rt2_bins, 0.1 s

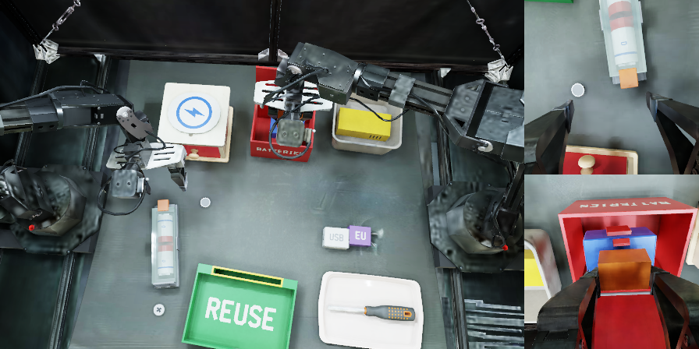R 202 -39 136, 0 1 -100, 7 100 1, 43. L 39 214 104, -40 -19 -89, -4 98 -19, 71. Camera -182 12 923, 30 0 -95, 4 -100 1

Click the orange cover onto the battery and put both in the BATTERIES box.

0 128 128 120 128 128 128 145 129 130 126 133 134 130 2
